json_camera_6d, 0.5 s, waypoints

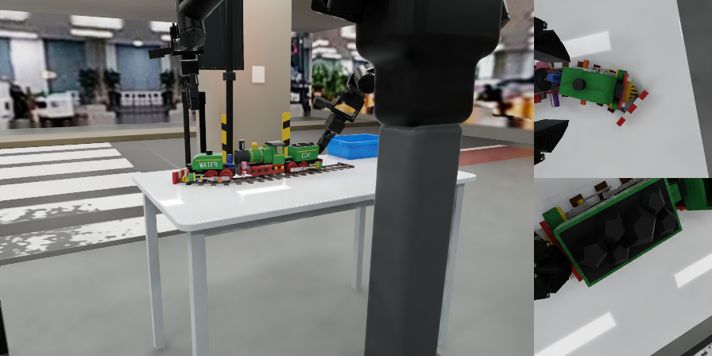R 203 -112 1602, -48 77 43, 0 -48 88, 0. L -255 -240 1344, 4 96 28, -31 -25 91, 59. Camera 344, 0 -97 -23
{"right": {"position": [0.203, -0.112, 1.602], "rotation": [-0.876, -0.424, -0.230, 0.004, -0.484, 0.875], "gripper": 0.000}, "left": {"position": [-0.255, -0.240, 1.344], "rotation": [-0.949, 0.126, -0.290, -0.314, -0.254, 0.915], "gripper": 0.059}}

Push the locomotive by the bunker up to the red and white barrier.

{"right": {"position": [0.229, -0.134, 1.614], "rotation": [-0.877, -0.423, -0.229, 0.004, -0.483, 0.875], "gripper": 0.000}, "left": {"position": [-0.255, -0.240, 1.344], "rotation": [-0.948, 0.126, -0.291, -0.315, -0.255, 0.914], "gripper": 0.059}}
